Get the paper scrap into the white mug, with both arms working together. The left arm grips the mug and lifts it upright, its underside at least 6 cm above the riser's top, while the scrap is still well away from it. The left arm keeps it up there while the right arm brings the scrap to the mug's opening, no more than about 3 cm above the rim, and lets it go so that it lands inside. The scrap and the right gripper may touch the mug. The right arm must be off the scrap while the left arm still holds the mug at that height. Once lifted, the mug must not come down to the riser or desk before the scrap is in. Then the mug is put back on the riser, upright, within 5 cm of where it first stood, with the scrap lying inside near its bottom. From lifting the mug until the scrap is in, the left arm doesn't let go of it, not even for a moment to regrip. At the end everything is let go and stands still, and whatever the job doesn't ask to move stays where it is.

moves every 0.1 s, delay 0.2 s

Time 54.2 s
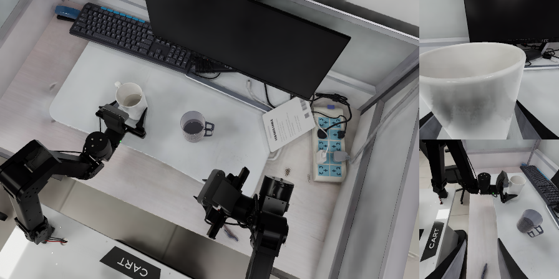C573 R496706281424549541548502588040 L441759355544507589590501456086

L489477479506499497500
L491477484505498497500
L492478488505498497500
L493481491504499497500
L494484492504499498500
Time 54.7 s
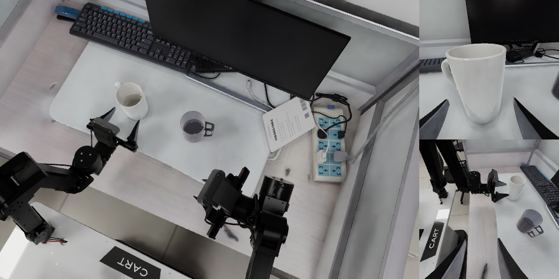C573 R496706281424549541548502588040 L437755344545505589589501455086

L496485494504499498500
L497486495504499498500
L496486495503499498500
L496486495503499498500
L496486496504499498500
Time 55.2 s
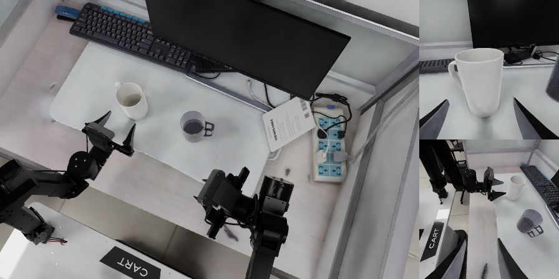C573 R496706281424549541548502588040 L435753340545505589589501455086

L498488498504499498500
L499488500504499498500
L499488501504499498500
L499488501504499498500
L499489501504499498500
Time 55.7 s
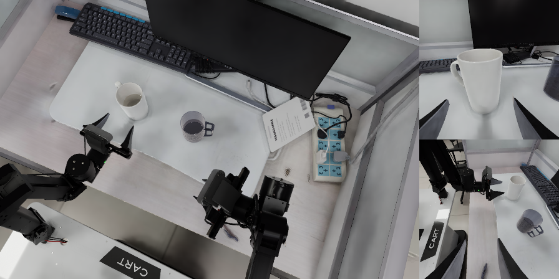C573 R496706281424549541548502588041 L434752339545505589589501455086

L499489501504499498500
L499488501504499498500
L500488502504499498500
L500488502504499498500
L500489502504499498500
L500489501504499498500
L500488501504499498500
L500488502504499498500
L499488502504499498500
L499488502504499498500
L500489501503499498500
L500489501503500498500
L499489502504499498500
L500488502504500498500
L500488501504499497500
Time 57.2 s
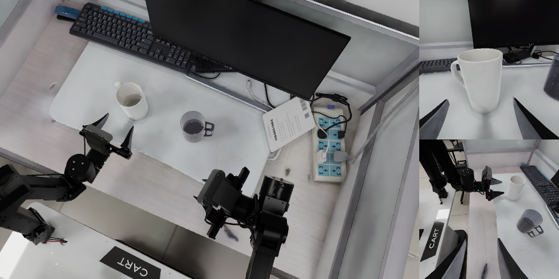C573 R496706281424549541548502588041 L434752339545505589589501455086

L500488501504500497500
L500488502504499497500
L501488501504500497500
L500488501504500498500
L500488501504500498500
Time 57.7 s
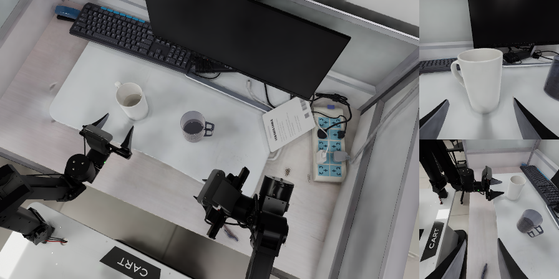C573 R496706281424549541548502588041 L434752339544505589590501455086

done
